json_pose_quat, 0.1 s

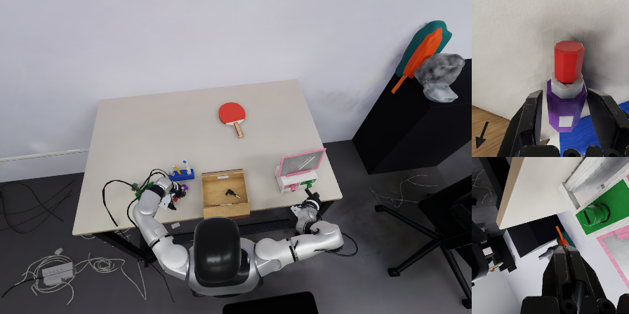R 275 -389 87, 71 -50 -50, 70 57 44, 0. L 349 194 17, 24 -17 -96, 59 81 0, 39. Camera -134 -40 1051, 54 -2 -84, -5 -100 -1
{"right": {"position": [0.275, -0.389, 0.087], "rotation": [0.502, 0.465, 0.729, -0.020], "gripper": 0.000}, "left": {"position": [0.349, 0.194, 0.017], "rotation": [0.142, 0.308, 0.940, -0.046], "gripper": 0.039}}

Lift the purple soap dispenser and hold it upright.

{"right": {"position": [0.275, -0.389, 0.088]}, "left": {"position": [0.348, 0.196, 0.017], "gripper": 0.000}}
